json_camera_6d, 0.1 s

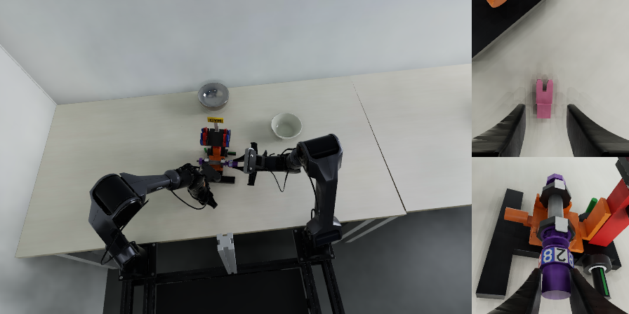R 4 28 1052, -83 3 55, 9 -98 20, 22. L -124 151 1019, 7 42 90, 72 60 -34, 34. Camera 998, -1 -47 -88
{"right": {"position": [0.004, 0.028, 1.052], "rotation": [-0.543, -0.215, -0.812, 0.090, -0.976, 0.198], "gripper": 0.022}, "left": {"position": [-0.124, 0.151, 1.019], "rotation": [0.688, -0.677, 0.261, 0.722, 0.604, -0.336], "gripper": 0.034}}

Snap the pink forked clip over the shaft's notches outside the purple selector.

{"right": {"position": [0.003, 0.028, 1.053], "rotation": [-0.542, -0.214, -0.813, 0.090, -0.976, 0.198], "gripper": 0.000}, "left": {"position": [-0.125, 0.153, 1.027], "rotation": [0.690, -0.680, 0.249, 0.720, 0.607, -0.337], "gripper": 0.034}}
